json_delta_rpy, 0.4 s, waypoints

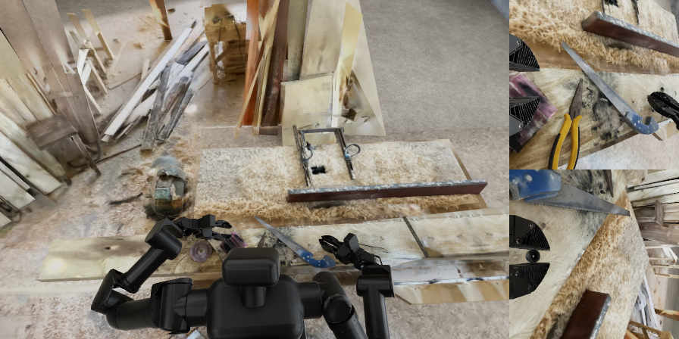R 305 -325 42, 64 56 -52, 65 -76 -1, 14. L 346 103 121, 13 -71 -69, -98 0 -18, 29. Camera -144 -16 1317, 56 -1 -83, -6 -100 -3

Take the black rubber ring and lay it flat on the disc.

{"right": {"position": {"x": 21.2, "y": 151.1, "z": 52.6}, "rotation": {"roll": -8.5, "pitch": -0.4, "yaw": 24.1}, "grip": 0.00}, "left": {"position": {"x": 0.2, "y": -27.6, "z": -8.5}, "rotation": {"roll": -0.1, "pitch": 0.0, "yaw": 0.0}}}
